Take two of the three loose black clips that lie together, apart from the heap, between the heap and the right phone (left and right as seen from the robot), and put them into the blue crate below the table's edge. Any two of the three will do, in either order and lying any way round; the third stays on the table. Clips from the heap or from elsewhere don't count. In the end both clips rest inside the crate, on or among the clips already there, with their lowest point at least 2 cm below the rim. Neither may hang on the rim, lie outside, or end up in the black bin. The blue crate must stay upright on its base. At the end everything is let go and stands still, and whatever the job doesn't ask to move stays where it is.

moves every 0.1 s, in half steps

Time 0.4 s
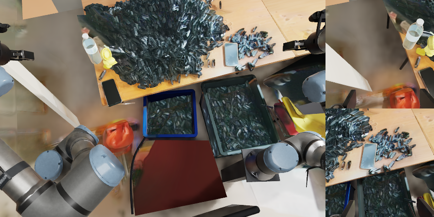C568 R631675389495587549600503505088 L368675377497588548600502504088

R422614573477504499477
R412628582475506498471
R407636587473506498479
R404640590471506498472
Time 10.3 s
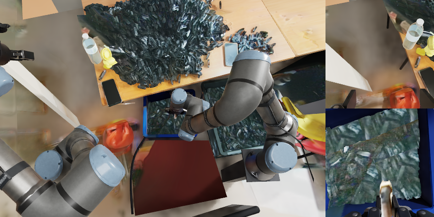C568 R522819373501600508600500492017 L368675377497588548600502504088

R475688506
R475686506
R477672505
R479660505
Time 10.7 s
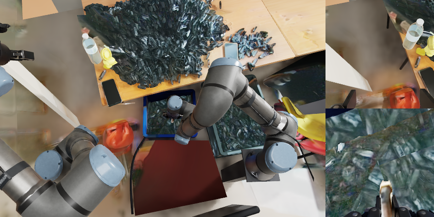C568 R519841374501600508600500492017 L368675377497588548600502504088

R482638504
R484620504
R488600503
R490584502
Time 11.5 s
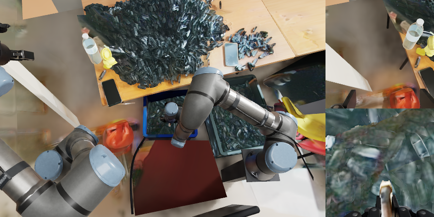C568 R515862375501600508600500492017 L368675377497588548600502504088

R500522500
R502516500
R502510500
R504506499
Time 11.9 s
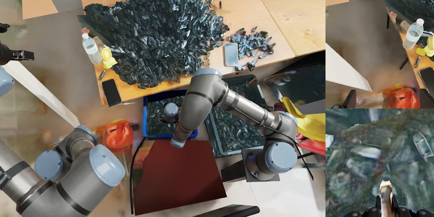C568 R515864375501600508600500492017 L368675377497588548600502504088

R504504499
R504504499
R504504499
R502502500
R502502500
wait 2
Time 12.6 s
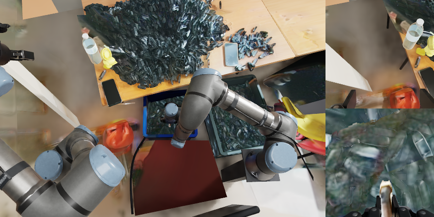C568 R515865374501600508600500492017 L368675377497588548600502504088

R500500500502500502514
R500500500502500502511
R500498500502500502511
R500500498500500500511
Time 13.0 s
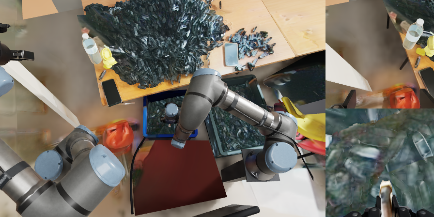C568 R515865375500600509600500492023 L368675377497588548600502504088

R500500498500500500511
hold
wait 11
R502480500
R506460499
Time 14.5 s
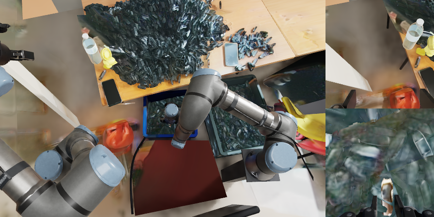C568 R515864374501600508600500492028 L368675377497588548600502504088

R510428498
R514400497
R518368496
R521344495
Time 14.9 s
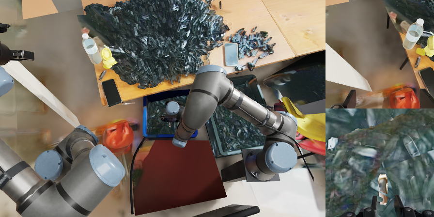C568 R517854374501600508600500492028 L368675377497588548600502504088

R523328495
R525318492
R527312492498500500500
R529310491
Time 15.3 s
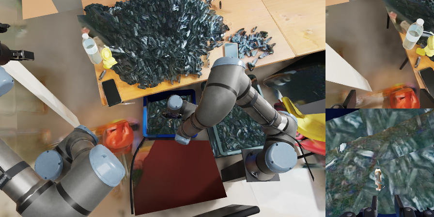C568 R519832373501600508600500492028 L368675377497588548600502504088

R529308491496500501500
R529308491
R531308493
R531308493496500499500
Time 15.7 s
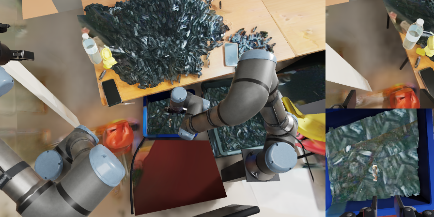C568 R522809372500600507600500492028 L368675377497588548600502504088

R534308498
R538308504
R544310514496500501500
R550314523
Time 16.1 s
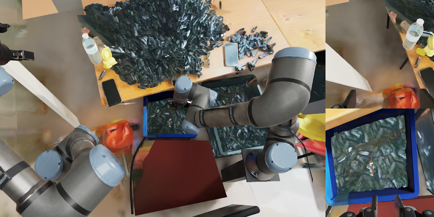C568 R527787373501600505600500492028 L368675377497588548600502504088

R558320540496502501500
R568328554
R579348576
R590366596496500501500
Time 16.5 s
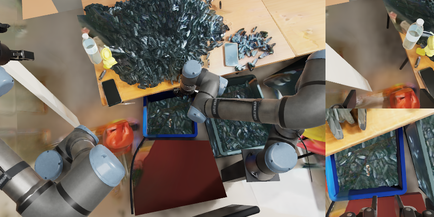C568 R534766379501600504600500491028 L368675377497588548600502504088

R597400617
R603428635
R607454646496500501500
R609474652
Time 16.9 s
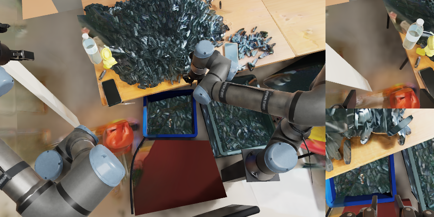C568 R544757392500600503600500492028 L368675377497588548600502504088

R609488656
R610494657496500499500
R608502658
R606508658
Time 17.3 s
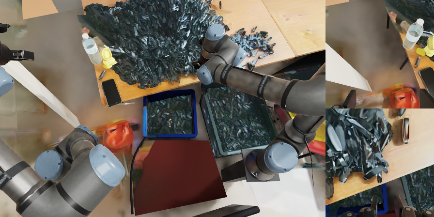C568 R559755413500600501600500492028 L368675377497588548600502504088

R595520648
R585532637
R565544612
R548552592
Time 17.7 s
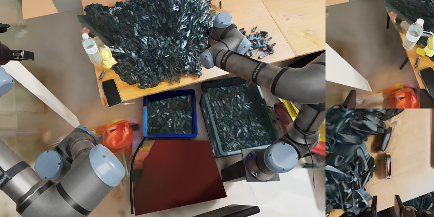C568 R569758430501600500600499492028 L368675377497588548600502504088

R530550567
R517548549
R509534531
R504522518
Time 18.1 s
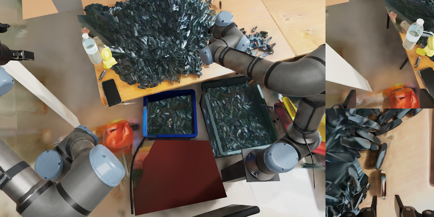C568 R572764437501600500600499492028 L368675377497588548600502504088

R502512510
R501506506
hold
hold
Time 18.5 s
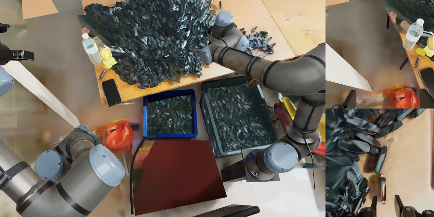C568 R572765438501600500600499492028 L368675377497588548600502504088

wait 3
R500516500
R502532502498498502500
R502546502
R502558500
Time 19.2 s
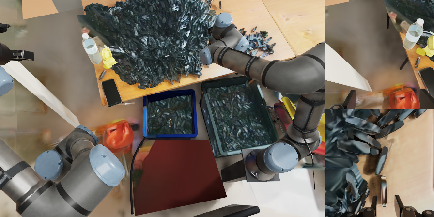C568 R572768438500600500600500492028 L368675377497588548600502504088

R502554500
R502548498
R502538498
R502530498
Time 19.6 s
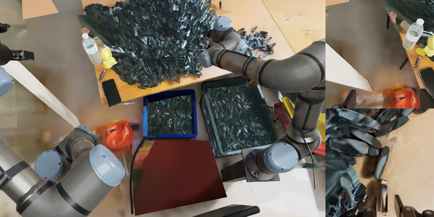C568 R572774438499600500600501492028 L368675377497588548600502504088

R502520498
R502514498
R502508500500500500471
R502506500500500500472
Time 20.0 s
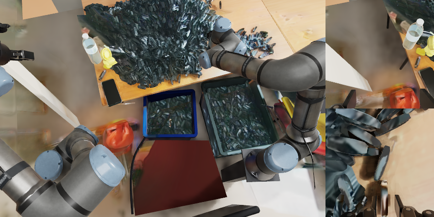C568 R572775438499600500600501493028 L368675377497588548600502504088

R500504500498500500471
hold
R500502498498500498478
R500500498500500498490
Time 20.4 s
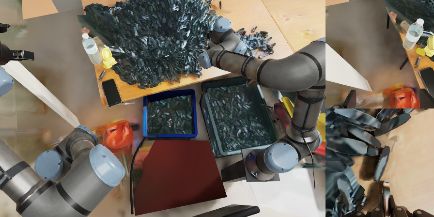C568 R572776438499600500600501492010 L368675377497588548600502504088

R500500498500500498490
R500500500500500500490
R500500500
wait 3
R500488500
R500476500
R500454500
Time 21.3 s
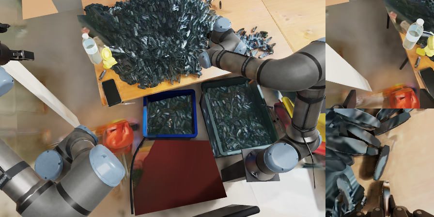C568 R572775438500600499600500492010 L368675377497588548600502504088

R500434500
R500424500
R500422498
R500440498
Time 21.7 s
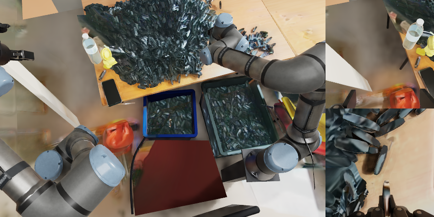C568 R572769438500600499600500492010 L368675377497588548600502504088

R500458498
R500474500
R498484500
R498490500
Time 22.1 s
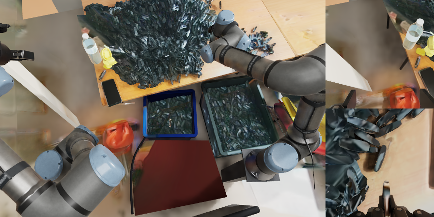C568 R572764437500600499600500492010 L368675377497588548600502504088

R498496500
hold
hold
hold
hold
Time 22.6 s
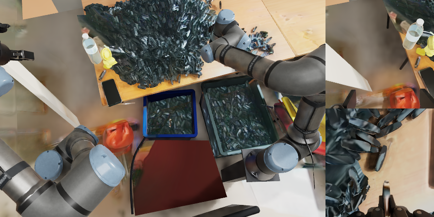C568 R572763437499600500600501492010 L368675377497588548600502504088

hold
R502504500
R502504500
R502504500
hold
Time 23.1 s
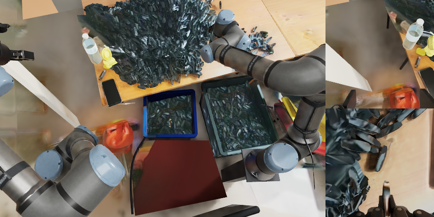C568 R572763438499600500600501492010 L368675377497588548600502504088

hold
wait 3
R498488484
R497478468
R488468439502500500490
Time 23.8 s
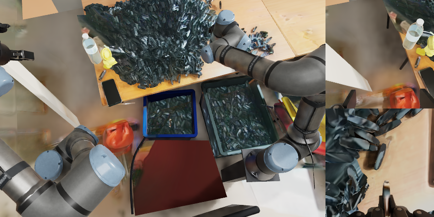C568 R572763436500600499600500492010 L368675377497588548600502504088

R478460415
R465464385504500499490
R454468363
R441478347506500499490
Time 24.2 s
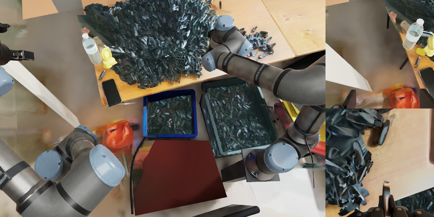C568 R569759423500600500600500492010 L368675377497588548600502504088

R434484337
R429492332
R424496331506500501490
R423512333
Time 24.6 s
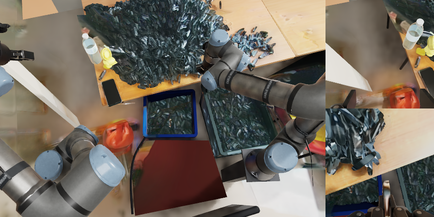C568 R560758403501600502600500492010 L368675377497588548600502504088

R421526335
R423556349506500501490
R423582362
R429612385
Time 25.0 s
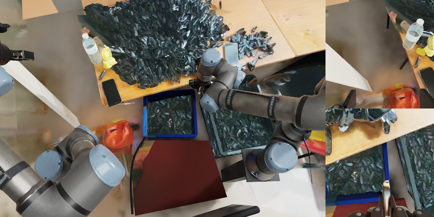C568 R551764385500600504600500492010 L368675377497588548600502504088

R433634403506500499490
R440654426
R446666443
R452674462504500499490
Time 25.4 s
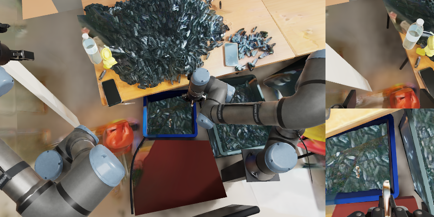C568 R543781375501600506600499492010 L368675377497588548600502504088

R457678475504500501490
R462682486
R466684493506500501490
R469684499
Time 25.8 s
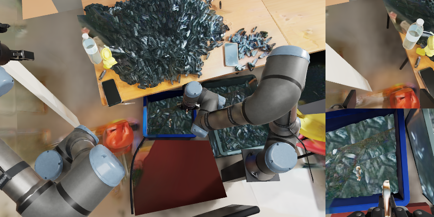C568 R538803373501600507600500492010 L368675377497588548600502504088

R470686503
R468686505
R468686505
R471684507
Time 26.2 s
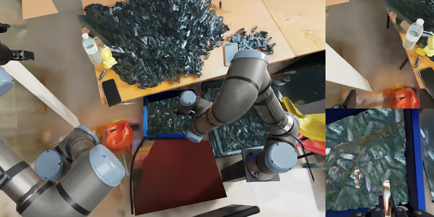C568 R535823374501600509600499492010 L368675377497588548600502504088

R471680507
R473666506
R475654506
R479632505
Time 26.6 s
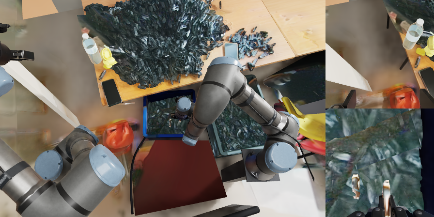C568 R532844374501600509600499492010 L368675377497588548600502504088

R481616504
R484594504
R486580503
R488562501
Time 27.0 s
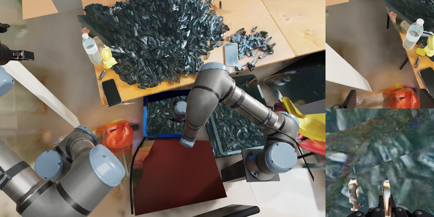C568 R530858375501600509600499492010 L368675377497588548600502504088

R490550500
R492536500
R492528502
R494518501
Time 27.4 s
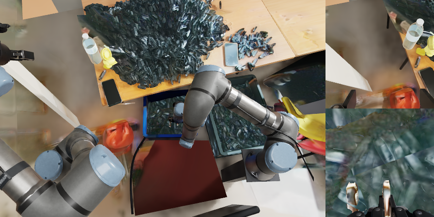C568 R529863375501600509600499492010 L368675377497588548600502504088

R494510501
R496506501
hold
hold
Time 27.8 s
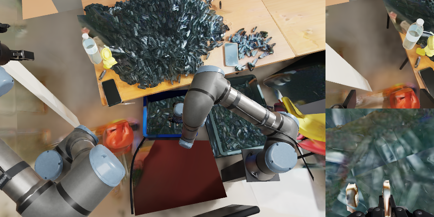C568 R529864375501600509600499492010 L368675377497588548600502504088

hold
hold
R498498500500500500526
R498498500500500500526
R500498500500500500526
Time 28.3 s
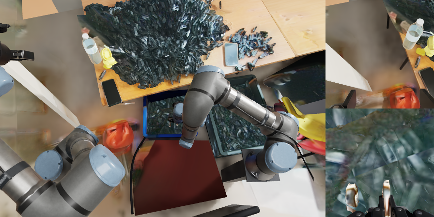C568 R528864375501600509600500492011 L368675377497588548600502504088

R500498500500500500526
R500498500500500500524
R500498500500500500509
hold
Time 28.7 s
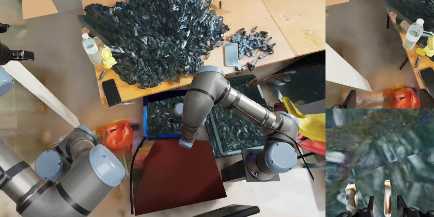C568 R528864375501600509600500492036 L368675377497588548600502504088

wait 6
R500484498
R500466498
R501436496
R501414494
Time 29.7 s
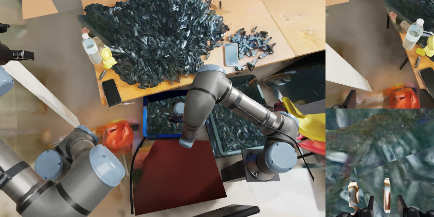C568 R528860375501600509600500492036 L368675377497588548600502504088

R500386492
R500366490
R502350489
R502342489
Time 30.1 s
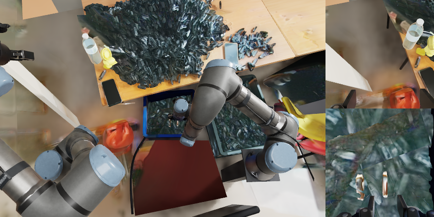C568 R528848374501600509600500492036 L368675377497588548600502504088

R502356489
R502372491
R503410493
R501442496
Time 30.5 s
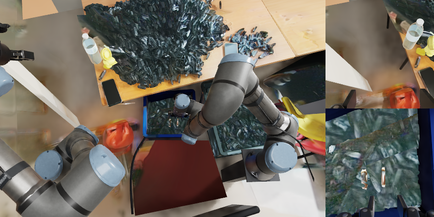C568 R528830373501600509600500492036 L368675377497588548600502504088

R502468498
R500486498
R500494498
hold
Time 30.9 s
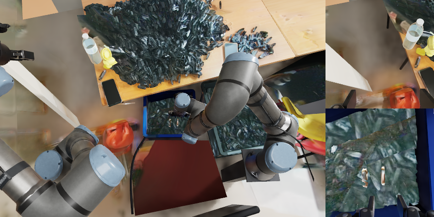C568 R528827373501600509600500492036 L368675377497588548600502504088

hold
hold
hold
hold
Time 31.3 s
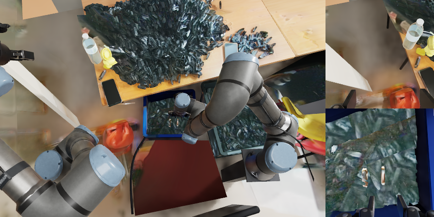C568 R528827373501600509600500492036 L368675377497588548600502504088

hold
hold
hold
hold
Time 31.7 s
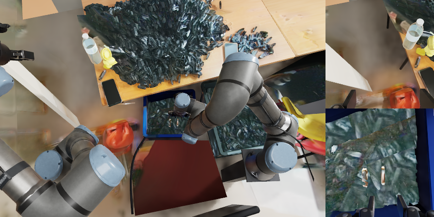C568 R528827373501600509600500492036 L368675377497588548600502504088

hold
hold
hold
hold
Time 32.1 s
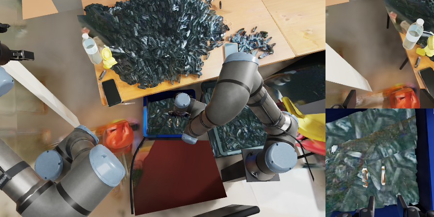C568 R528827373501600509600500492036 L368675377497588548600502504088

done
